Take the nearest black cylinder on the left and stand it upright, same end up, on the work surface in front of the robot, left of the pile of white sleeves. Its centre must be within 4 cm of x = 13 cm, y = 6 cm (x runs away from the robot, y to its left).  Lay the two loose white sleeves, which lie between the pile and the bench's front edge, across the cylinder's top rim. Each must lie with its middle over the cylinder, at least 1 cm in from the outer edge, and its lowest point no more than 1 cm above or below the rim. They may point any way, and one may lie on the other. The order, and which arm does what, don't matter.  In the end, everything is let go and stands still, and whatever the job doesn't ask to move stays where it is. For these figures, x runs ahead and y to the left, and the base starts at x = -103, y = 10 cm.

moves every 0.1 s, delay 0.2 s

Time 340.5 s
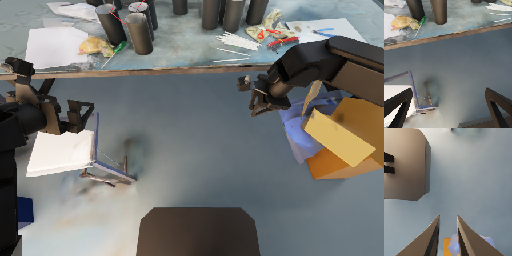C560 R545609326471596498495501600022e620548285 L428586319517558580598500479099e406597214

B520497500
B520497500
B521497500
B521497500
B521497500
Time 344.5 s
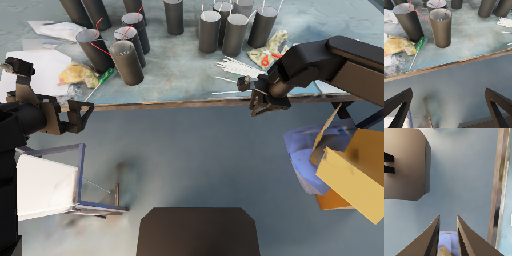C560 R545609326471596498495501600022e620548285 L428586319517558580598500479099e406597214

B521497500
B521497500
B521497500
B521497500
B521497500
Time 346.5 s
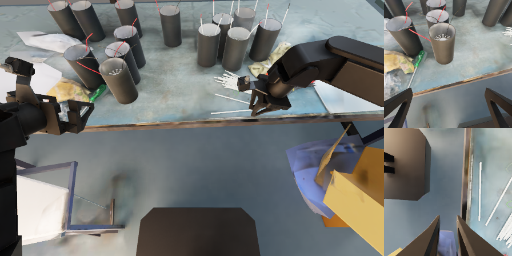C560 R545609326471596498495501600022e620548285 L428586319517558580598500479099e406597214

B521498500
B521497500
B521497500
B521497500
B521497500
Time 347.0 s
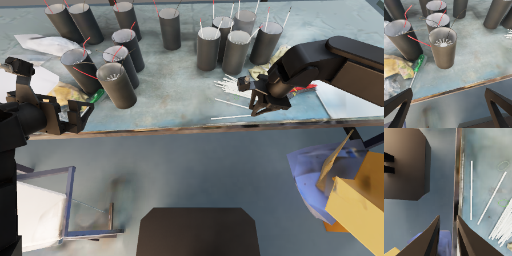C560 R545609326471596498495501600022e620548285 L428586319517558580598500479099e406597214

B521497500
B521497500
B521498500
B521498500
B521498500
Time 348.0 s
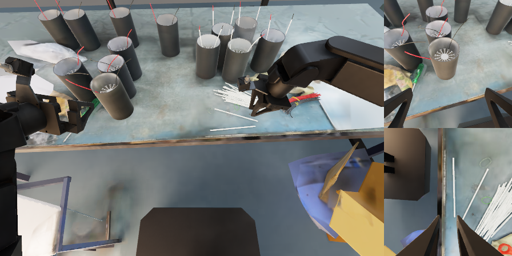C560 R545609326471596498495501600022e620548284 L428586319517558580598500479099e406597213

B506499500
hold
hold
hold
R500502500 L499502503
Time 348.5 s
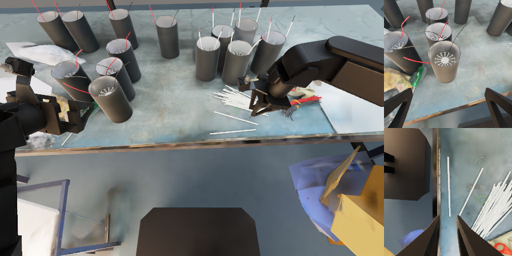C560 R545609326470596498495501600022e619548285 L428586319517558580598500479099e406597214

R500506500500500501500 L499504505
R499514500500500502500 L499510511
R498522499499499503500 L498515517500500499500
R497531497498499504500 L499522523
R497535499498499505500 L498523527
R498531499498500505500 L500523525
R499527500498501503500 L501521522
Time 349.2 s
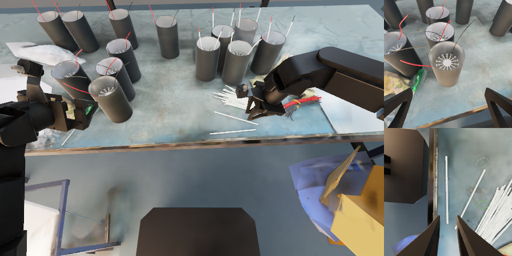C560 R544617327466594499492499600022e618552284 L426591325517557580598501479099e406597216

R499518500 L501515516
R498513500499500502500 L501511512
R498506499 L502505508
R500503498 L503502505
R499501498 L503500504
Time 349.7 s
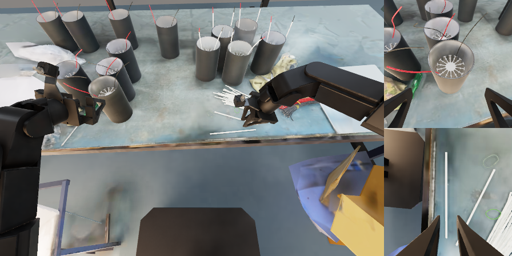C560 R543627327462592497491499600022e616557284 L426598332517558580598500479099e407599221

R499501498 L502500504
R499501497 L502500504
R500501497 L502500504
R499501498 L502500504
R499501497 L502500504
R500501497 L502500503
R499501498
R499501498
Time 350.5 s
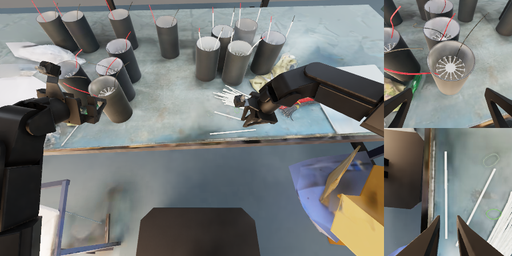C560 R543627327462592497492499600022e616558284 L426599333517558580598500479099e407599222

R499501497
R499501497
R497504497 L502501502
R495506497 L502502505
R490513495 L504506511
R487517495 L505509515
R485521493 L507513519
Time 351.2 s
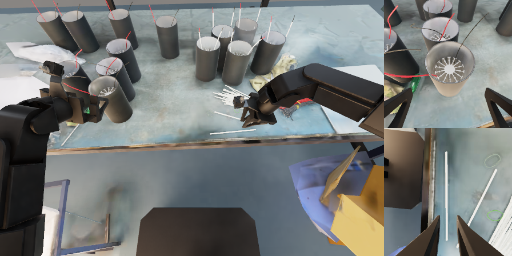C560 R543629327462592497491499600022e615559284 L427599335517557580598500479099e408600224

R486522494 L507515521
R490520494 L505516521
R494518494 L504516519
R498515495 L503515515
R500513496 L502512513
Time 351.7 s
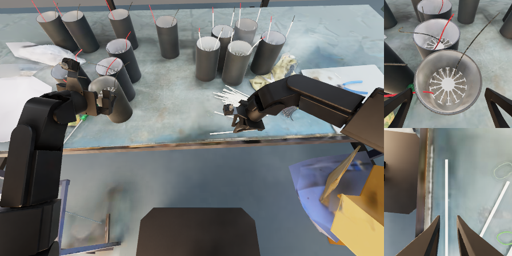C560 R537636326461592497491499600022e610564285 L430605344517557580598500479099e411601231

R500509496 L501508509
R500508496 L501506506
R500508496 L501503502500500500460
R500508496 L500501500500500499460
R500507495 L500501499500501499460
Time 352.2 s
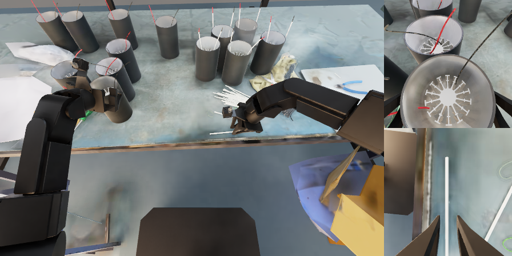C560 R536639326460592497491499600022e609565285 L431609349517557580598500479095e412602236

R500507495 L500501499500501500460
R500507495 L499501499499500500460
R500507495
R500507495
R500507495
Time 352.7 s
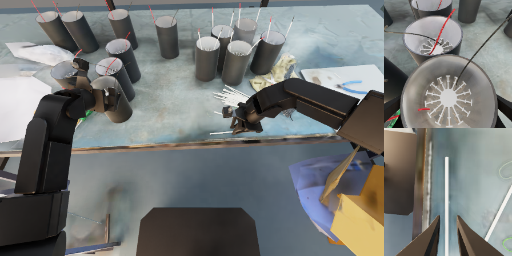C560 R536639326460592497491499600022e609565285 L431609350517557580598500479091e412602236

R500507495
R500507495
R500507495
R500507495
R499507495
R500507495
R500507495
R500507495
R500507495
R500507495
R500507495499500499492
R500506495499500499492
R500506496499501499488
R500505496499501499492
R500505496499501500492
R501504496499501500495
R501503496
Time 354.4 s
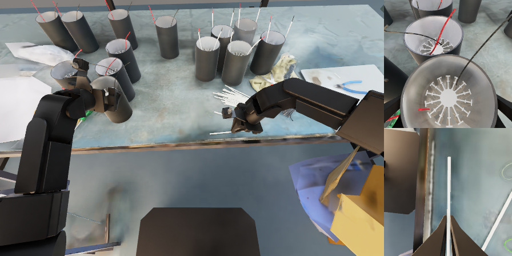C560 R536639326461592497490499599003e609565285 L431610350517557580598500479091e412601236

R501503496
R501504496
R502500496 L501496499
R503496496 L500492499
R505487497 L500481498
R505478498500501500498 L501469498
R506466502501503501498 L506459499504500500490
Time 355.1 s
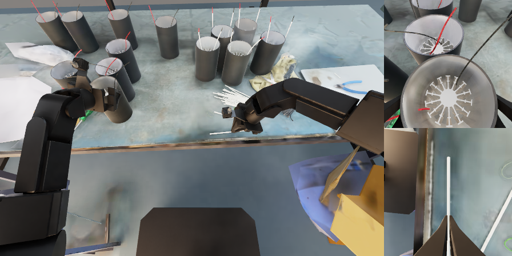C560 R536639326461592496491500600002e609565285 L431610349517559579598499479091e413601236

R509459506502505501498 L510451500507499500490
R507453513504508501498 L524448504509497500490
R504452512504509501498 L537449507511496500490
R502454509503510501498 L553459508511495499490
R502455509502510501498 L562468505510494499490
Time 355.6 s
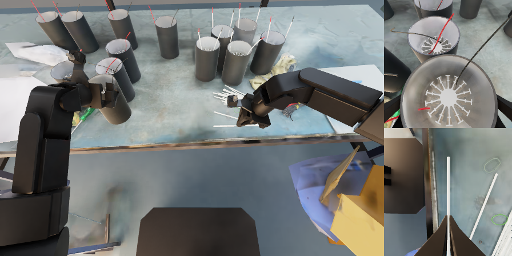C560 R539626326462592498502503600002e615560283 L434603347513564576599498485091e416603238

R503454509503510502498 L564471505510495498490
R503453510504510502498 L563469506510495497490
R504453508503510501498 L559468508509494498490
R503453509503511501498e509488496 L558468509509495497490
R502453509503510501498e508486498 L559471509509495497490
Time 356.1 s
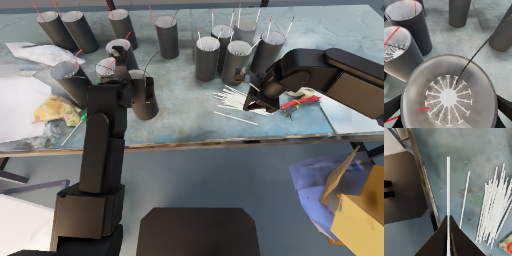C560 R540608330463592507524503597002e620554281 L460601348503561579600499497091e439610243

R501454507503510501498 L556478508507494498490e539496520
R503458507504509501498 L550485507506496498490e525495519
R501462505503507502498 L543488508506498501490
R503473502502504500498e506479502 L525496507505496500490
R502478503503502500498e506477503 L520501505504498498490e500497510
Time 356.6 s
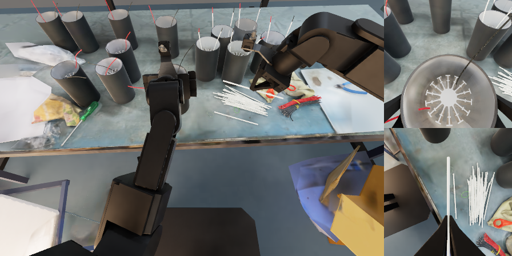C560 R542591334465592515543502590002e622549281 L486599349497557582600497506091e458610249

R504485501 L508505502503499500490e484498509
R502493498 L501506503503501503490
R500496496 L495501503504499502490
R500495497e504485500 L500501500502499501490e488498506
R501496499e504484501 L502502498e486497508
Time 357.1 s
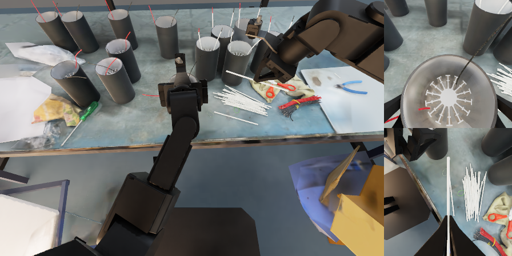C560 R542586336466592517546500589002e623544282 L493608350495558581600498508091e459610250

R504494500 L502501500502501502490
R502495500 L501502500
R501496499 L501503500499500501490
R501496499 L501502500e492497507
R501495499e502491500 L500502500e492498506
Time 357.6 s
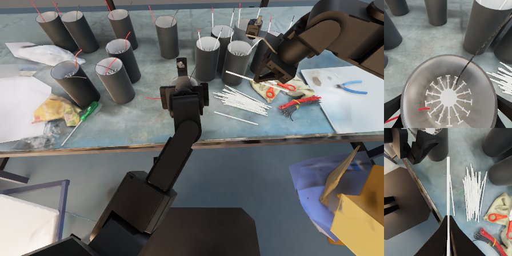C560 R542586335466592517546500589002e624541283 L494609349494557582600498509091e456609252

R501496499e502491500 L501502499
R502494500
R501495500
R501495500
R501495500
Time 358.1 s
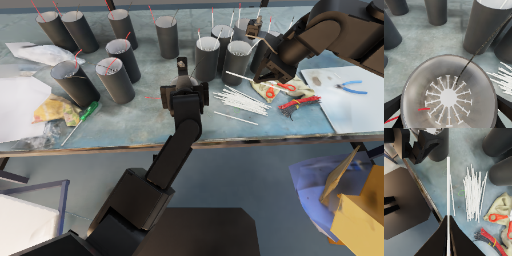C560 R542586335466592517546500589002e624539283 L494609349494558582600499509091e454609254

R501495500
R501495500
R501495500
R501496499
R500497499
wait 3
L500500499500500500514
L501500499500500500510
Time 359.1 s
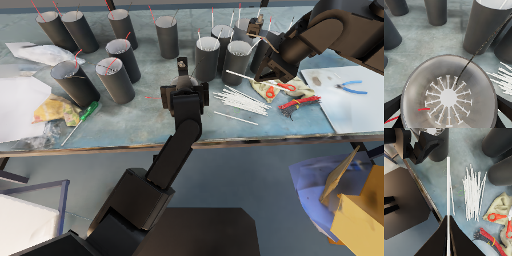C560 R542585335466592518546500589002e624539283 L494609350494557582600499509091e454609254

L500499499500500500510
L499496501e491497508
L499490499e489496510
Re501491501 L498487497
Re501490501 L497475493504500500500
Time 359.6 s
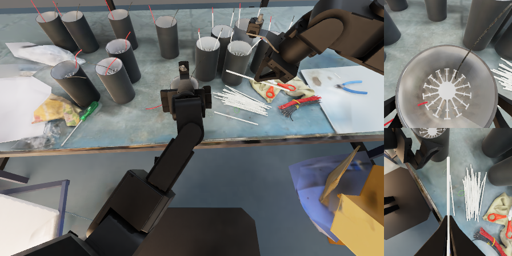C560 R542585335466592518546500589002e624538283 L495612347494560580600499509099e454609253

R502499501 L499467486505500499500
L500462478505500498500
R499502499 L499465471503500498500e493501494
R489502501500503500498 L491465473504502497500e482500493
R480502503500506500498 L481464477506505498500
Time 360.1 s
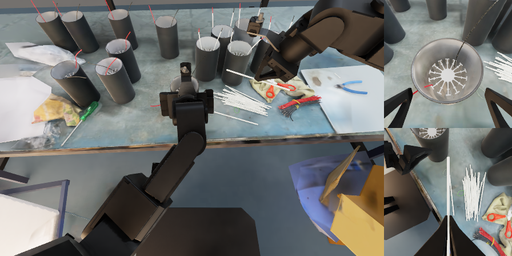C560 R542584335466592518546500589002e624536284 L496607339493561579600501508099e450609252

R462502503500508501498 L463468480505507499500
R446503504500510501498e462511534 L454471482504511498500
R434504503499511501498e449512541 L440471486505512499500
R433503505500513500498 L432470488506511499500e416472475
R431499508501513501498 L430469489506512500500e415462469
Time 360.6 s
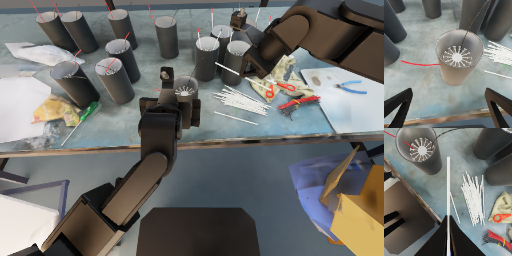C560 R530585340470592525564501577002e614540292 L485600327507562578600500491099e430606246

R432502508500513500498 L432470488506512499500
R442508511500514500498 L438470490506509501500
R449512510500512500498e440499522 L445474492505508503500
R466522508499509499498e456501513 L468477495505507500500
R477527507500506498498 L475481498505503502500
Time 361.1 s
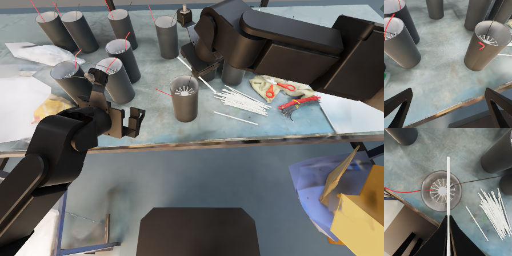C560 R500586343476592532582501558002e586545308 L455595321526561575595498469099e392587232

R489530506499504499498 L490484500503502499500
R495535501 L496487501503500500500
R497532498 L499487502503500500500
R496523497 L500488502503500500500
R496512498 L500487502504500500500
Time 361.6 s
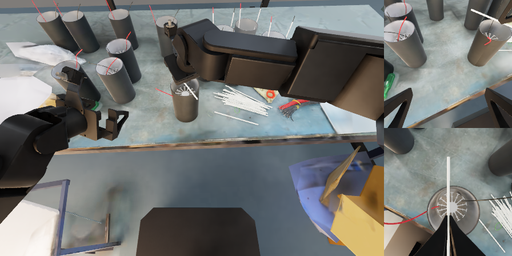C560 R493597346479592534586501551002e574548311 L447592319530560574593498464099e382576226

R496509498 L500487502504500499500
R496509498 L500488502503500500500
R497509497 L499488502
R496507497 L500487503504500500500
R496507497 L500486503504500499500
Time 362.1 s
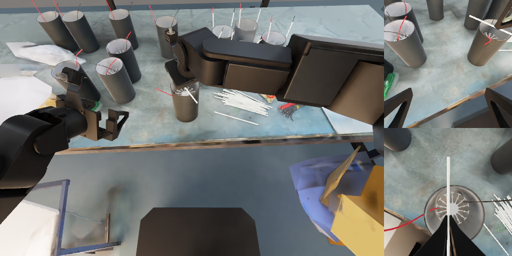C560 R493600347480592534586501551002e574550310 L447592319530560574593498464099e382576226

R496507497 L500487503503500500500
R496507497 L499487503503500500500
R496507497 L500486503504500500500
R496507497 L500486503504500500500e502502499
R497505497 L500486503504500500500
R499502500 L499486504504500499500
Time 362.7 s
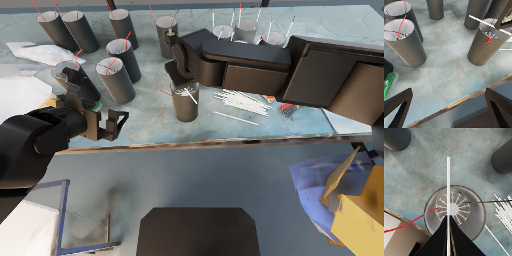C560 R492600346480592534586501551002e574550310 L447593319530560574593498464099e382576226

L500487503504500499500
L500488502503500499500
L501488502503500499500
L501488502504500499500
L501487502504500499500
L501488502503500499500
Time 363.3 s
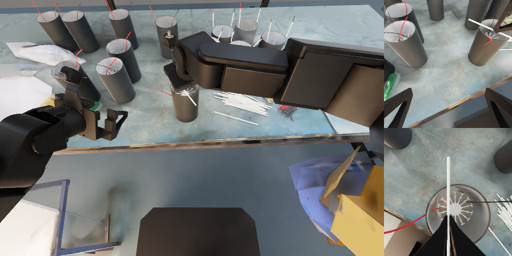C560 R492601346480592533586501551002e573551310 L447592319530560575593499464099e382576226

L500487503503500499500
L501487503503500499500
R500500500500500500514 L501487503503500499500
R500500500500500500508 L501486503504500499500
R500500500500501500516 L501486503504500499500
R499497499501500500510 L501487503503500499500
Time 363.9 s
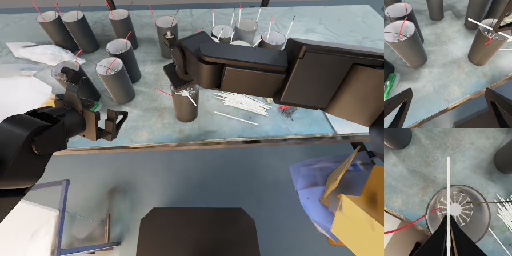C560 R492602346480592533586501551007e573551310 L447592319530560574593499464099e382576226

R498496498501499500507 L501487503503500499500
R499496498 L501486503504500499500
R499493497 L501486503504500499500
R499488497 L501487503504500499500
R500478496 L501487503503500499500
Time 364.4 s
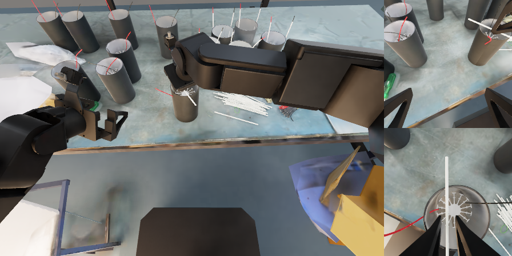C560 R492602346480592533586500550019e573551310 L447592319530560574593499464099e382576226

R500469494 L501487503503500499500
R509462496502496501500 L501487503504500499500
R518462497502494502500 L501486503504500499500
R539472498502493502500e547473494 L501487503503500499500
R553481499502492501500e559476486 L501487503503500499500
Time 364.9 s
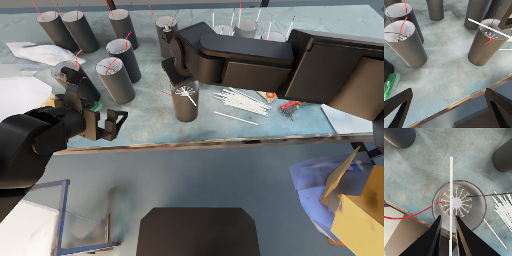C560 R493595343480593532585500553019e576547310 L447592319530560574593499464099e382576226

R565488500503490499500 L501487503504500499500
R567494496501488500500 L501487503504500499500
R568497496501488501500 L501487503503500499500
R568499497501489501500 L501487503503500499500
R557512496500488500500 L501487503504500499500
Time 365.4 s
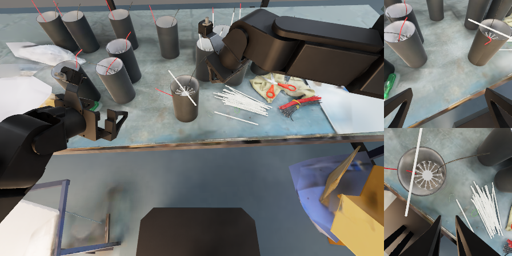C560 R519591343474592528573500569019e602540301 L447592319530560575593499464099e382576226

R549523496500488500500e533502469 L501487503504500499500
R538541497499487499500e519511479 L501487503503500499500
R528551496498486500500 L501487503503500499500
R522553498499488499500 L501487503504500499500
R521554499499490498500 L501487503504500499500
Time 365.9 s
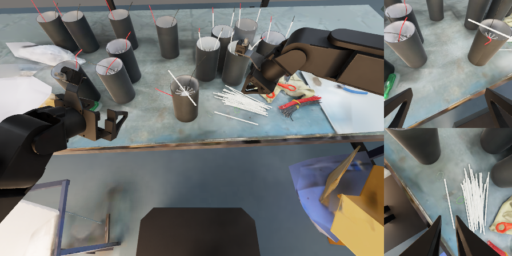C560 R540603340464591520550500587019e619540288 L447592319530560575593499464099e382576226

R514546497498492498500 L501487503503500499500
R510536500499496498500 L501487503503500499500
R500519501e494512501 L501487503504500499500
R498511499e496509499 L501487503504500499500
R498503500 L501487503503500499500
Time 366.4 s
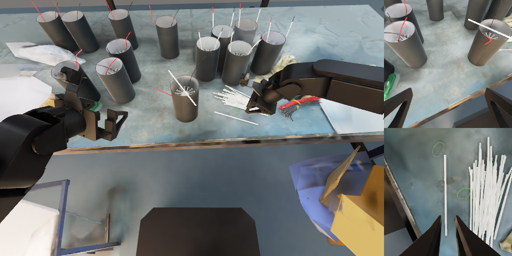C560 R548625339464592515536499593019e618546287 L447592319530560575593499464099e382576226

R498496502 L501488502503500499500
R497494502 L501487503504499499500
R497494502 L501487503503500499500
R497494502 L502487502503500499500
R497494502 L501487503504500499500
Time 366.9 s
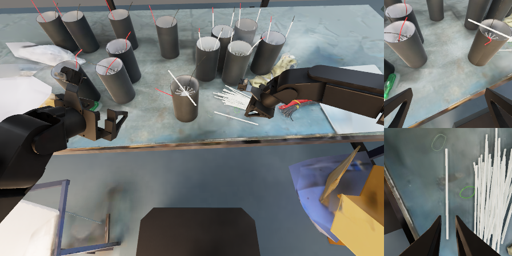C560 R548629339465593514537500593019e617548287 L447592319530560575593499464099e382576226

R497494502 L501487503504500499500
R497494502 L501488503503500500500
R497494502 L501487502503500500500
R497495501 L502486503504500499500
R498497500 L502487503504500499500
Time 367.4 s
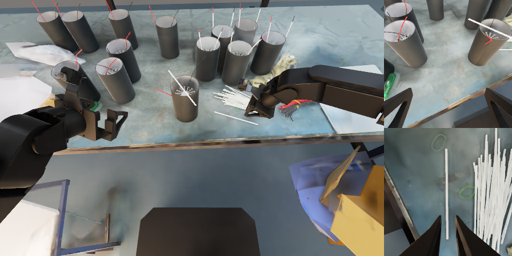C560 R548629339465592514537500593019e617548287 L447592319530560574593499464100e382576226

R498497500 L501487503504500499500
R498497500 L501487503503500499500
R499497500 L501487503503500499500
R500498500 L501487503504500499500
L501486504504500499500
R500498501 L501487503504500499500
L501487503504500499500
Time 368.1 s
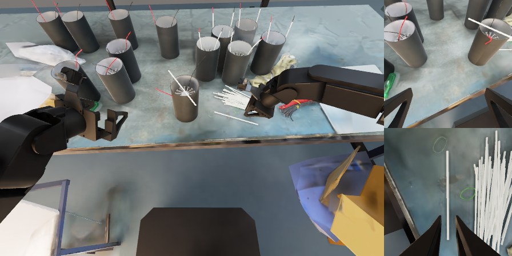C560 R548628338464592514536500593019e617548287 L447592319530560574593499464100e382576226

R500498501 L501487503503500499500
L501487503503500500500
L501487503504500499500
L502486503504500499500
L501487503503500499500
R498501502 L502487503504500499500
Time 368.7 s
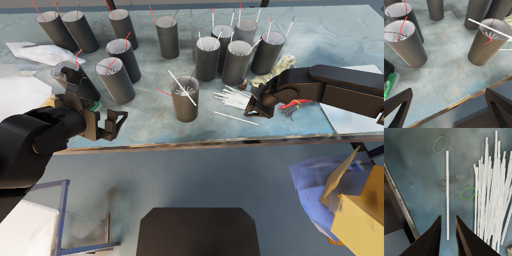C560 R548628338464592514536500593019e617548287 L447592319530560574593499464100e382576226

R497503502 L501487503504500499500
R492510503 L502487503503500499500
R490516504 L501487503503500499500
R490523503 L502486503504500499500
R493526502 L501486503504500499500
R498529498497501498500 L501487503504500499500
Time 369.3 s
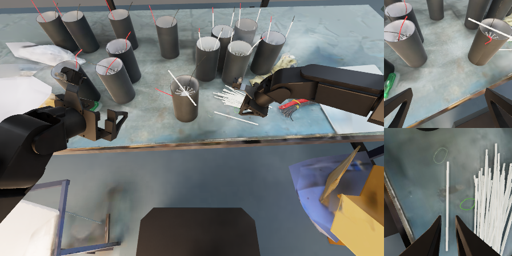C560 R542629341462591515535499594019e614550289 L447592319529560574593499464100e382576226

R502528495497501498500 L501487503504500499500
R505522496498501498500 L501487503503500499500
R506519495 L501487503503500500500
R506517495 L501487503504500499500
R504515494 L502486503504500499500
